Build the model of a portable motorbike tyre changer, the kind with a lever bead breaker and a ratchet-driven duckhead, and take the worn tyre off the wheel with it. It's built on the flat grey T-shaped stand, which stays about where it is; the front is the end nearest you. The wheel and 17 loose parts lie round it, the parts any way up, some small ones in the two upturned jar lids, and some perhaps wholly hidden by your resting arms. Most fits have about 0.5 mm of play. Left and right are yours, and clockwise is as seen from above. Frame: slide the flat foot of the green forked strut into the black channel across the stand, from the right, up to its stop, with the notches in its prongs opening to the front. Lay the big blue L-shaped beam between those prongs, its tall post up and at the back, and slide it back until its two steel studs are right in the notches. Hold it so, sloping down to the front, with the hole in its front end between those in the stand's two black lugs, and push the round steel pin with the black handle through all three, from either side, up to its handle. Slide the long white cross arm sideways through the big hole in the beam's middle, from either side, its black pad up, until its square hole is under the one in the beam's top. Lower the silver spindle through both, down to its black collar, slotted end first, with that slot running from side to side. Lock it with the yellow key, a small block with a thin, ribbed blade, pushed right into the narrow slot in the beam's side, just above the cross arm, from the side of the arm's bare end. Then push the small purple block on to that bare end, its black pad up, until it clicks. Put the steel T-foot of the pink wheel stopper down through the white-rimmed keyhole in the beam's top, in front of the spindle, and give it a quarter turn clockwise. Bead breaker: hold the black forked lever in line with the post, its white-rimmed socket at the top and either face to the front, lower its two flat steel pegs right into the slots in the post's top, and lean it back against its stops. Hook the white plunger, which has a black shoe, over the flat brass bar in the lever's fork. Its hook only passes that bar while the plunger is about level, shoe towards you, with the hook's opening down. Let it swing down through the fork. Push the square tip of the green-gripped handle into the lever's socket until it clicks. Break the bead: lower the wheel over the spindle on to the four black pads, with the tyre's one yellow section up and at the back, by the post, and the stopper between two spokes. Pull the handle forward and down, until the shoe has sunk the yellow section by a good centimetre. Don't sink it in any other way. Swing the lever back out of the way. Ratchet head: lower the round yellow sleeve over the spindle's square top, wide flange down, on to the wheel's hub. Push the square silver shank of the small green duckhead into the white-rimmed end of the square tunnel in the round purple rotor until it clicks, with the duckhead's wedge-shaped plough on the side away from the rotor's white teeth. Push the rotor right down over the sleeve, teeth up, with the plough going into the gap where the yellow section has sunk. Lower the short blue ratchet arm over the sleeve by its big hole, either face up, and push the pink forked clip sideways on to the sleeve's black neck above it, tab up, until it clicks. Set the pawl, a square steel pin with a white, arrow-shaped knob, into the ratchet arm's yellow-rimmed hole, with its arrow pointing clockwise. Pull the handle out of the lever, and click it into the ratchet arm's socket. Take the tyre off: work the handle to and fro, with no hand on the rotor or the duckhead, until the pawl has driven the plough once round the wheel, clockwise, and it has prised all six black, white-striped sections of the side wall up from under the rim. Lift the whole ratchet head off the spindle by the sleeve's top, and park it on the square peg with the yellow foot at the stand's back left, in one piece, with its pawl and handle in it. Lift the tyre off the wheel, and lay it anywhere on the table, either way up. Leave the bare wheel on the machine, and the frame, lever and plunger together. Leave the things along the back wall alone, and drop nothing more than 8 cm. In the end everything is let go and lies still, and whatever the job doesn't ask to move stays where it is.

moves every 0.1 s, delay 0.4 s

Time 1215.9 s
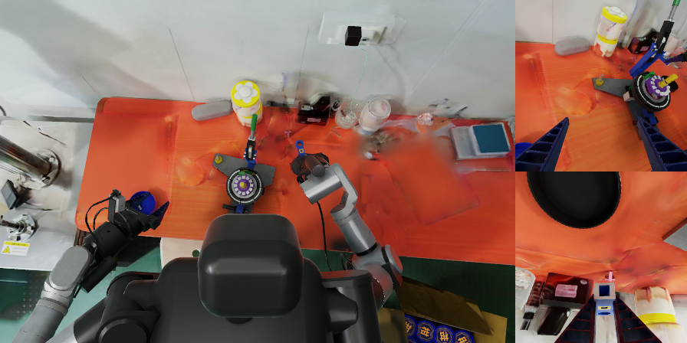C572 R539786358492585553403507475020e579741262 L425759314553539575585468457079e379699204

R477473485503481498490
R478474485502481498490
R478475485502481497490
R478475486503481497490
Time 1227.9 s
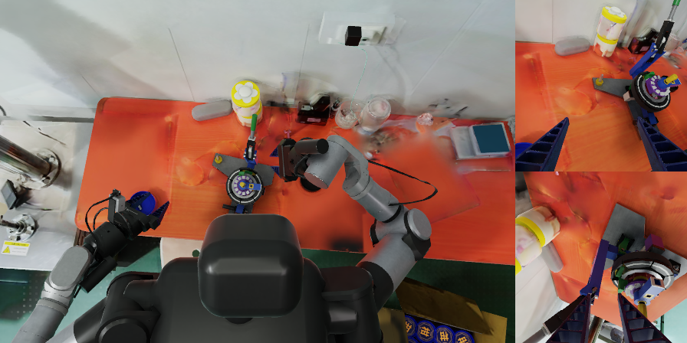C572 R512759345463586535509541409032e589719282 L425759314553539575585468457079e379699204

R523532536519491483500e492516491
R525534533519489479500e492516489
R525535527518487476500e490516490
R523533522517486474500e490516489
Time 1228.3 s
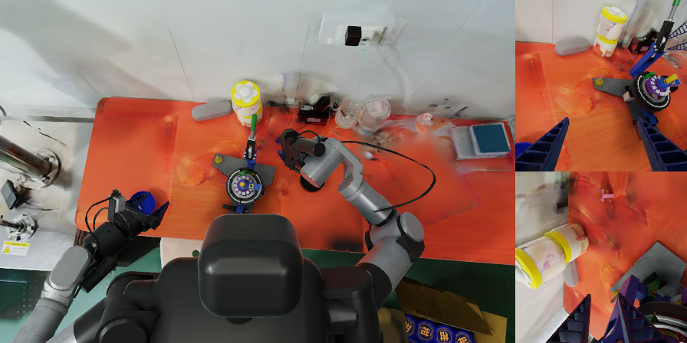C572 R518768362471580553523560423032e587724280 L425759314553539575585468457079e379699204

R521533516516484472500e490516488
R515533510514482471500e490515488
R511532504513481470500e490514488
R505530499511481471500e491512488
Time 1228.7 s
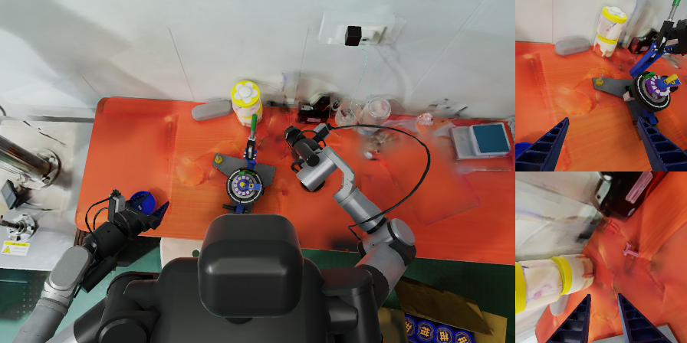C572 R529779376484568572556566450032e584730276 L425759314553539575585468457079e379699204

R501529495509481473500e491511489
R497526493507482476500e492510490
R495523491506484479500e493508491
R493519491505487483500e494506493
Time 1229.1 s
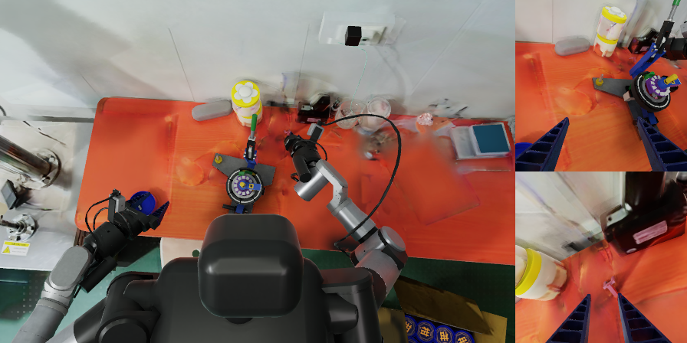C572 R535791381490555583589542483032e580736271 L425759314553539575585468457079e379699204

R494516492503490487500e495505495
R495510494501494493500e497503497
R498504497e499501498
R498502498
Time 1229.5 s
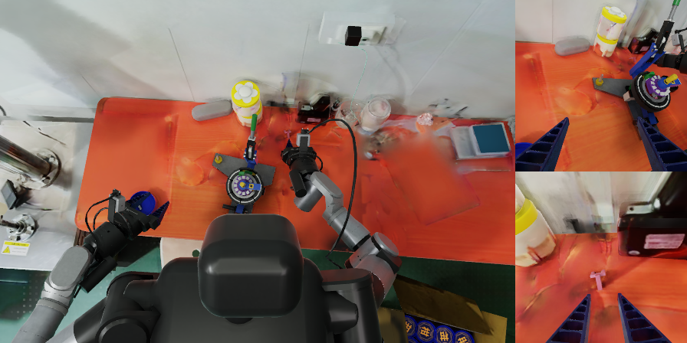C572 R534800379486548586599509511032e577740267 L425759314553539575585468457079e379699204

R499502499
hold
hold
hold
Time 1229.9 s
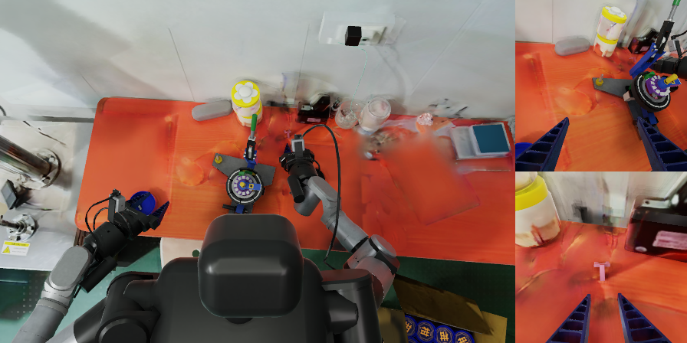C572 R533803378484548586598500518032e576741266 L425759314553539575585468457079e379699204

hold
R499502504
R498504508
R498504510
R498503510
R499503509
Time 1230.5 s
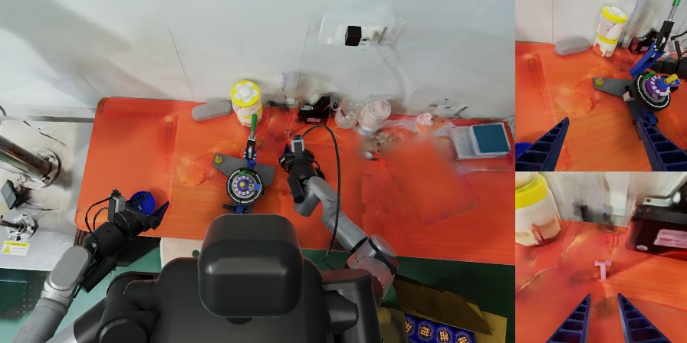C572 R532804378484548586598500518032e575741266 L425759314553539575585468457079e379699204

R499502508
R499502507
R499502507
R499501506
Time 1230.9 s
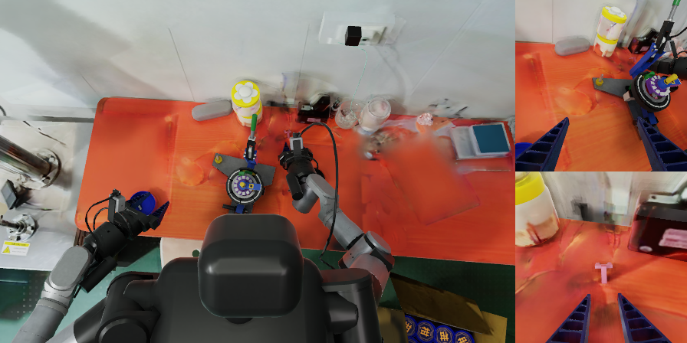C572 R532806381484548586598500518032e573741268 L425759314553539575585468457079e379699204

R499501506
R499501506
R499501506
R500501505
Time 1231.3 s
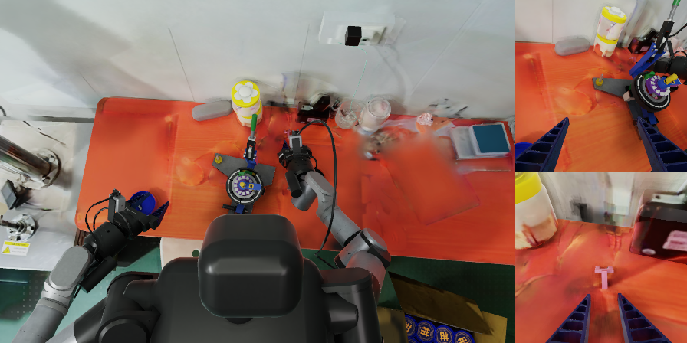C572 R531807383484548586598500518032e570741271 L425759314553539575585468457079e379699204

R499501505
R499501506
R499501506
R500500506
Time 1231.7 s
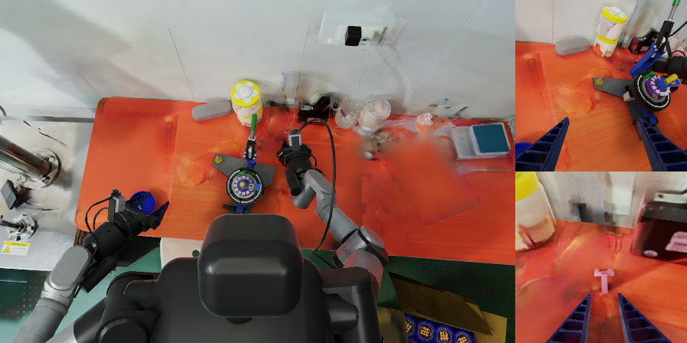C572 R531808385484548586598500518032e568741272 L425759314553539575585468457079e379699204

R499501505
R499501506
R499500504
R500498503
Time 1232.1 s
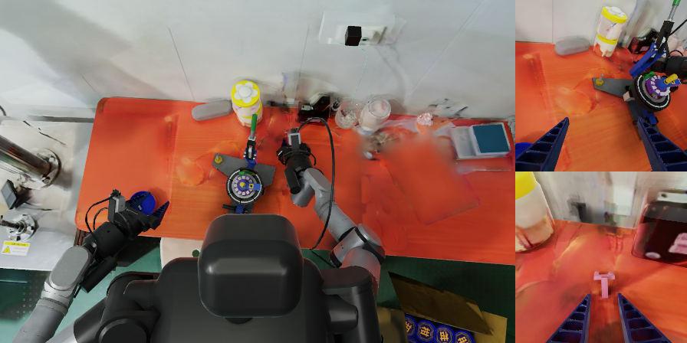C572 R531809386484548586598500518032e567741274 L425759314553539575585468457079e379699204

R500499502
R500499502
R499499501
R499498501
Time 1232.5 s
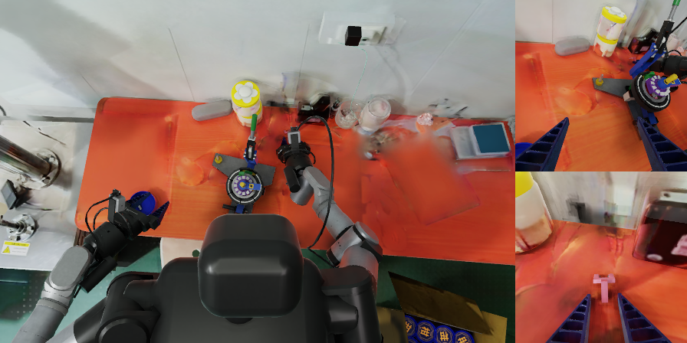C572 R530810388484548586598500518032e565741275 L425759314553539575585468457079e379699204

hold
hold
hold
R500500500499501499468
